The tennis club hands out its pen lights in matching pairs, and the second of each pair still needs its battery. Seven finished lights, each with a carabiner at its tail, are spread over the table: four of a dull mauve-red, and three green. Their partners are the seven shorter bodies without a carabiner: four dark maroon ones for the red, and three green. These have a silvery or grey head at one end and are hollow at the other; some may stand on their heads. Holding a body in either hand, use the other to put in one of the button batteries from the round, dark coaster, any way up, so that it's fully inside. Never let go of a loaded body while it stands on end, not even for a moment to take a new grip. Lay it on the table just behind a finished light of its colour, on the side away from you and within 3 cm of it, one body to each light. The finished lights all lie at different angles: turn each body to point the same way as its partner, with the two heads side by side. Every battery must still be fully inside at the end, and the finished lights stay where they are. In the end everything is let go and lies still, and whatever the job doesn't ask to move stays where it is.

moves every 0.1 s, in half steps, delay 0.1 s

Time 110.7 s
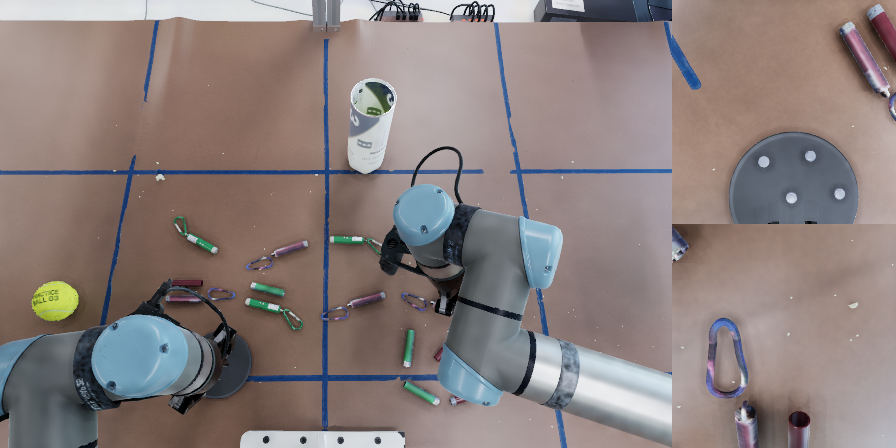C569 R561695296540591485536500593012 L455688262499600500548500588022

R498504498
R498504498
R498502498
R498502498500500500489
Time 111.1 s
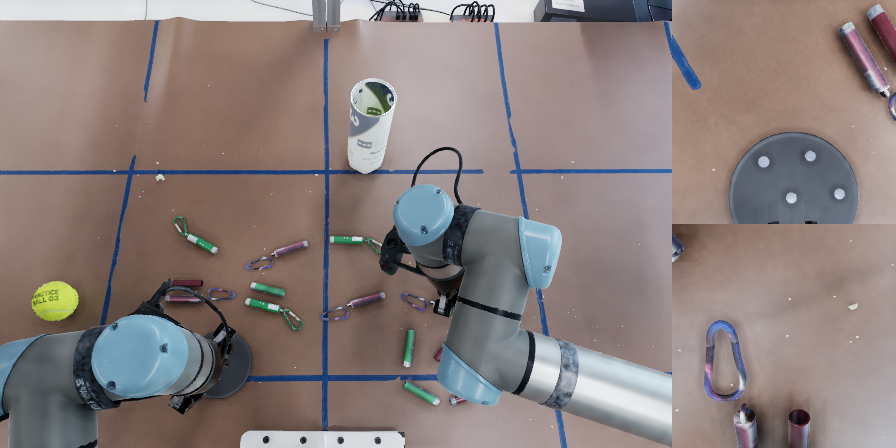C569 R561696296540591485537499593026 L455688262499600500548500588022

R498502498500500500489
R498500498500500500489
hold
hold
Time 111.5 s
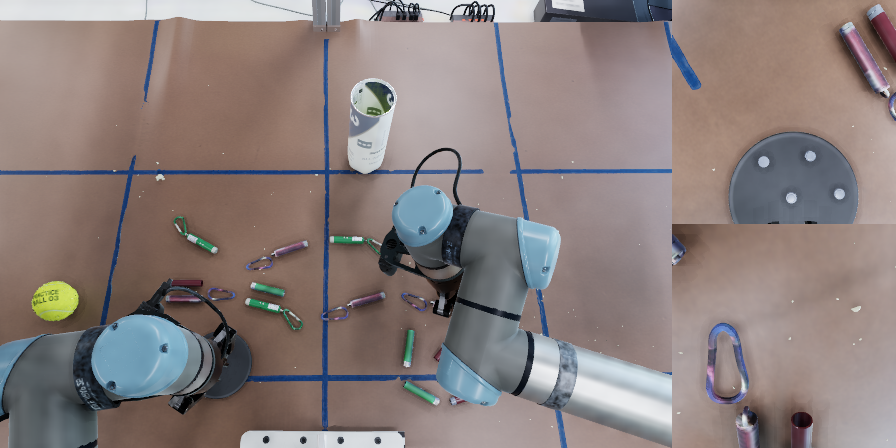C569 R560696295540591485537500593017 L455688262499600500548500588022

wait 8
R500498500
R500486500
R500474500
R500464500
R502456502
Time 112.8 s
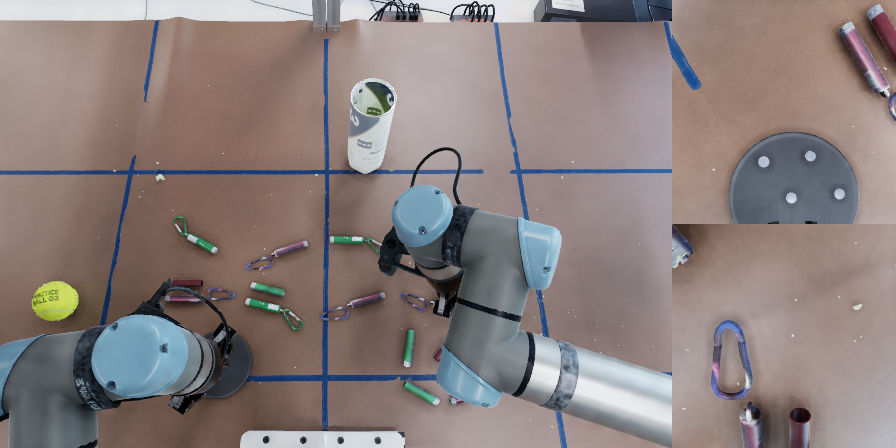C569 R560694295540591485537500593014 L455688262499600500548500588022

R502452502
R500450502
R500462502
R500474502
